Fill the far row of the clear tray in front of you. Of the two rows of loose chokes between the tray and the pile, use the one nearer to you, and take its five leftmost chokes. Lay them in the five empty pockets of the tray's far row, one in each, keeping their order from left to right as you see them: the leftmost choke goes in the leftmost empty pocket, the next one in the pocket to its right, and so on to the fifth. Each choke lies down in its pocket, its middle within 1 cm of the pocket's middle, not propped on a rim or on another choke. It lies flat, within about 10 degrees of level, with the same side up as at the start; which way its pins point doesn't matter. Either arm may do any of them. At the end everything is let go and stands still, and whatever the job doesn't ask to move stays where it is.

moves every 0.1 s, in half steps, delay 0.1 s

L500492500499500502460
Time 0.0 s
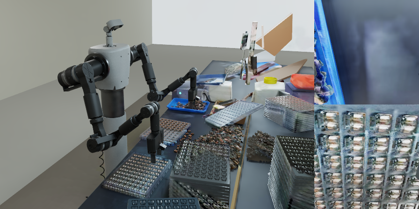C520 R501699578503600498467499406080e435681593 L570702784501600501466501406080e501679779

R495504496 L501480498498500504460
R495504496 L504484497499500502469
R497504496 L505494498501502498486e508502515
R499502497 L501498498501502498493e504506515
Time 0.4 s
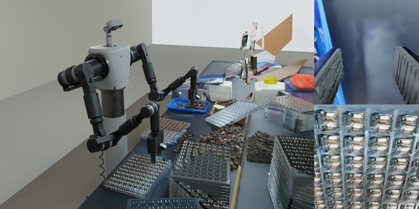C520 R501699578503600498467499406080e435681593 L570700783500600500466499406037e502679779

hold
hold
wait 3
L502498496e502498501
L507498486498498499500e504498500
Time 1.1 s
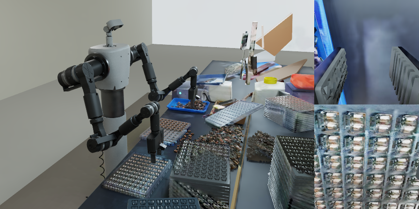C520 R501699578503600498467499406080e435681593 L570700783500600500466500406033e502679781

L517494470e509496500
L521492457498498495500e512494499
L523490442499496493500e512494499
L523490429498494495500e516490499
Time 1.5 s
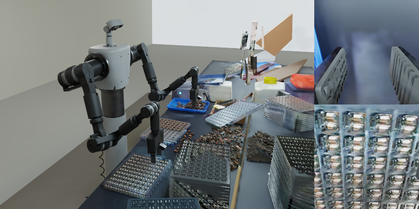C520 R501699578503600498467499406080e435681593 L573698776502600499468499405033e504678780

L524488418495494496500e520488496
L521488410495494496500e521486497
L515488405495492496500e521486497
L506490401497492496500e521484497
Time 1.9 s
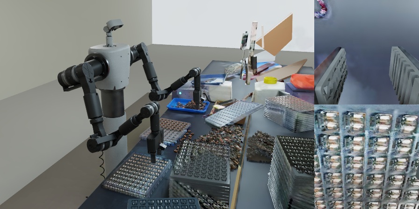C520 R501699578503600498467499406080e435681593 L578696757506600495474497403033e508676780

L499494397496492498500e522484495
L490498397496490500500e522482495
L482502400497488501500e522482495
L476506406499486502500e523480493
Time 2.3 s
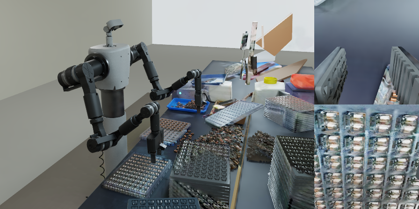C520 R501699578503600498467499406080e435681593 L576696732507599492485493401033e513672779

L468510415501486503500e523480493
L464514423503486504500e520480494
L461518433505484504500e520480494
L459520442505484504500e519482493
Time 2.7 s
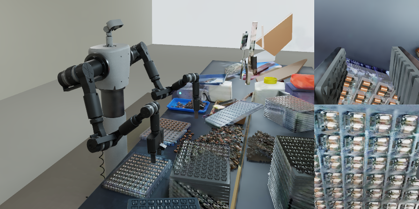C520 R501699578503600498467499406080e435681593 L568699714504600494498494400033e518668777

L461522452505486504500e516484494
L463524462505486504500e513484495
L466522468505486504500e512486494
L471520477505488503500e510488494
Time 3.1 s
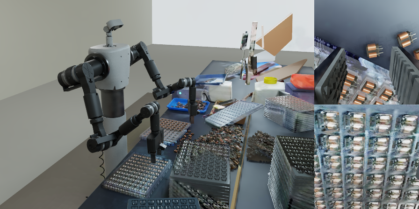C520 R501699578503600498467499406080e435681593 L560703706501600496509496400033e520665776

L478516485505490503500e509490495
L483514490504492502500e506492496
L492508494e503496499
L498502499e503498499
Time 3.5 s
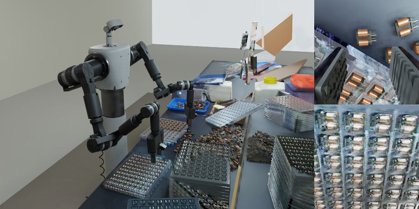C520 R501699578503600498467499406080e435681593 L556707702499600499516499401033e522663776

hold
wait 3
L505506503
L512510508502498501500
L508506506
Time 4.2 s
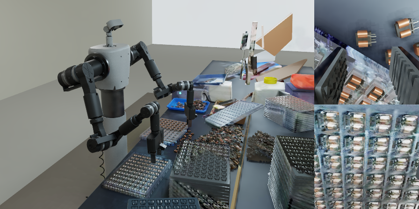C520 R501699578503600498467499406080e435681593 L556708703499600500517500401033e522663776

L507506503e522486515
L509508504e525486521
L514508509
L507510503
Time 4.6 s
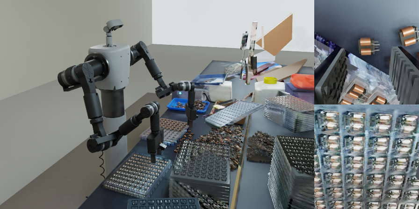C520 R501699578503600498467499406080e435681593 L558709704499600500517500401033e525661779

L503510504
L501510503
L502510501e509494509
L500508500e509494509
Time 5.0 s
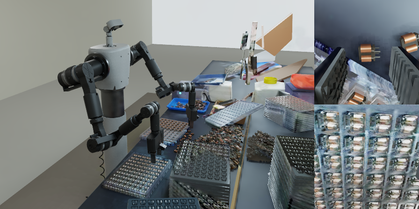C520 R501699578503600498467499406080e435681593 L558712704499600500517500401033e526661779

L503506504
L500506500
L500508500
L500506500
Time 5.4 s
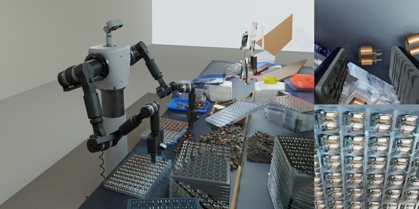C520 R501699578503600498467499406080e435681593 L559712704499600500517500401033e527661780

L500504500
L500504500
L500504500
L499506502
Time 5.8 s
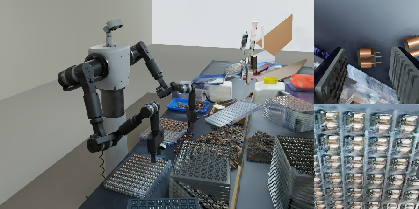C520 R501699578503600498467499406080e435681593 L559713704499600500517500401033e527661780

L499506502
L500506500
L498504499
L498504499
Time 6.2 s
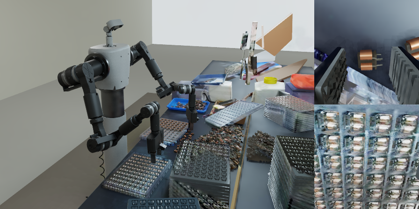C520 R501699578503600498467499406080e435681593 L559714704499600500517500402033e526661780

L500506500
L500506500
hold
hold
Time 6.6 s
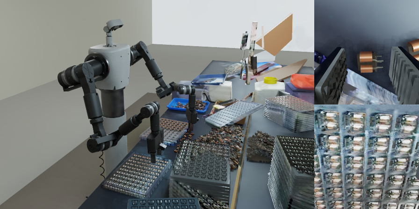C520 R501699578503600498467499406080e435681593 L559715704499600500517500402033e526661780

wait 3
L500506500
L500508500
L498508499
L498510499
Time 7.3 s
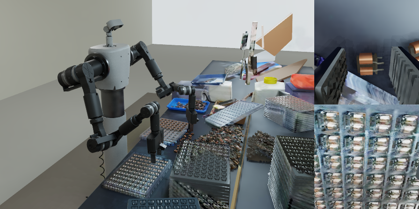C520 R501699578503600498467499406080e435681593 L559716704499600500517500402033e526662781

L497510501
L498510499
L500510500
L500510500
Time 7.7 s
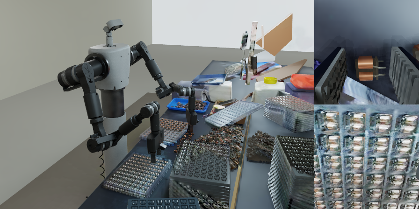C520 R501699578503600498467499406080e435681593 L559718704499600500517500401033e525662781

L500506500500500500482
L500500500500500500482
L500500500500500500494
L500500500500500500495
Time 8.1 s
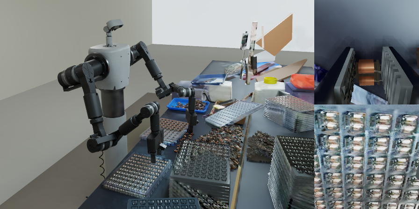C520 R501699578503600498467499406080e435681593 L559719704499600500517500402020e525663781

L500498500500500500495
L500500500500500500495
L500494500500500500505
L500488500
L500486500
L500486500
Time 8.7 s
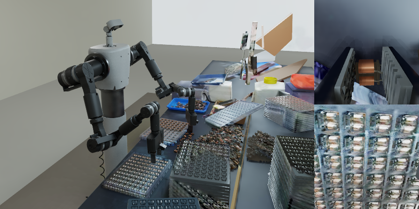C520 R501699578503600498467499406080e435681593 L559719704499600501517501401020e525663781

L501484498
L501484498
L500482500
L500478500
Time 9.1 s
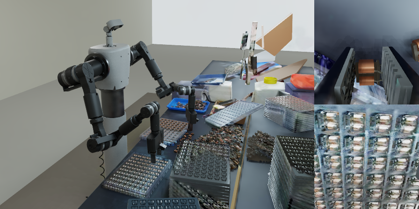C520 R501699578503600498467499406080e435681593 L559715704499600501517501401020e526662780

L501478498
L503478499
L501478498
L501480498
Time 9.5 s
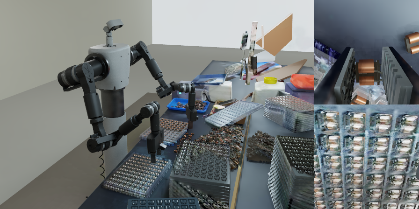C520 R501699578503600498467499406080e435681593 L559711704499600501517501401020e527660780

L501488498
L500496500
hold
hold
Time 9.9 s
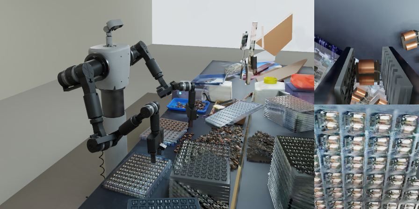C520 R501699578503600498467499406080e435681593 L559709704499600500517501401020e527660780

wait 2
L495500496500506500500e497502496
L481504484500518500500e488506488
L464508469500532500500e476512475
L448508460500544500500e466516466
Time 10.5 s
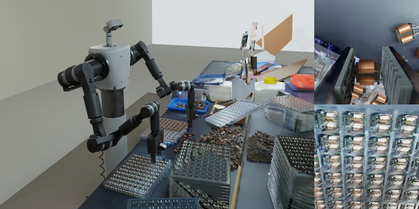C520 R501699578503600498467499406080e435681593 L557709702500600500507500400020e526660778

L439506453499550502500e459516460
L435506451499550502500e459514460
L439502455499546502500e462512464
L452500466499536502500e467510471
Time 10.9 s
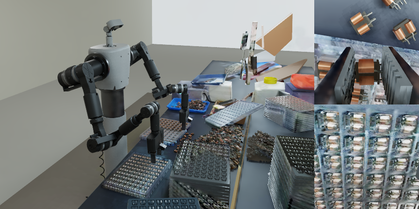C520 R501699578503600498467499406080e435681593 L544710692500600500466500406020e518663770

L468500478498522499500e479506483
L487500489498508499500e492504494
hold
hold
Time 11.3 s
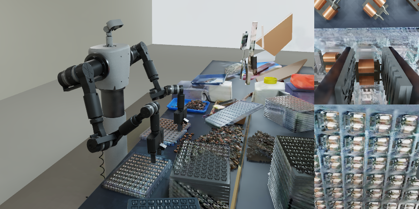C520 R501699578503600498467499406080e435681593 L540710689500600500457500410020e515664767

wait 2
L499504502
L499504502
L499504502502502501500
L500504500e517490506
L500504500e518490509
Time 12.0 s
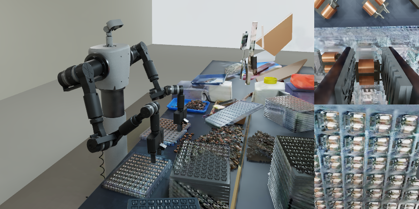C520 R501699578503600498467499406080e435681593 L538711689498600500456499410020e515664767

L505504503
L502504501
L500504500
hold
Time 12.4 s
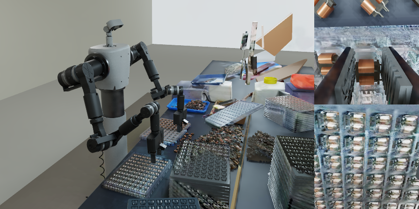C520 R501699578503600498467499406080e435681593 L539712689499600500456500410020e516664768

L501504503
L500504500
L500504500
L500504500e508496506
Le509496504
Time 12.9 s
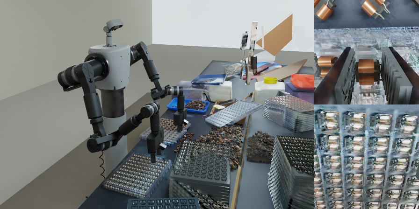C520 R501699578503600498467499406080e435681593 L539713689499600500456500410020e516664768

L503502504
hold
hold
hold
L501498498500500500514
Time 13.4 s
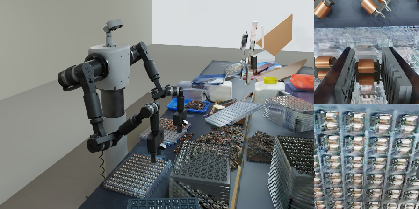C520 R501699578503600498467499406080e435681593 L539713689499600500456500410020e517663769

L500498500500500500508
L502490501
L504482500
L513486502498494499500
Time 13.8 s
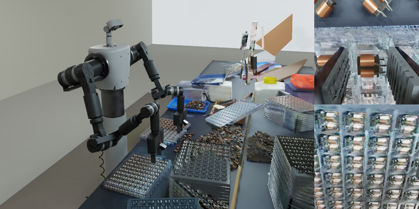C520 R501699578503600498467499406080e435681593 L539712689499600501456500410028e517663769

L520494505498488499500
L521498508500480500500
L521498508500474500500
L520500505500474500500
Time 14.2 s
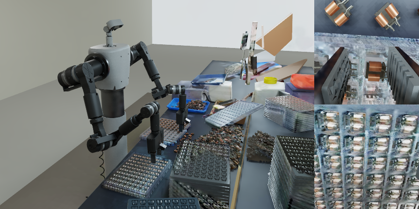C520 R501699578503600498467499406080e435681593 L544711691500600500470499405028e519662769

L520500505500474500500e513490504
L518498504499472502500e516488508
L524498510500472500500
L521500508500474500500
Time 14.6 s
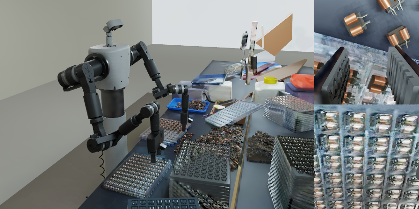C520 R501699578503600498467499406080e435681593 L547711692499600500488499401028e520661770

L519500507500474500500
L512500503500484500500e515488505
L510500503500488500500e519486507
L519498507501482498500
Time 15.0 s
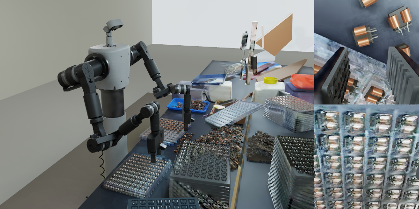C520 R501699578503600498467499406080e435681593 L550711693499600499505499400028e521661770

L513498504500482500500
L510502503500484500500
L510506503500484500500e511492505
L508506502500486500500e514490507
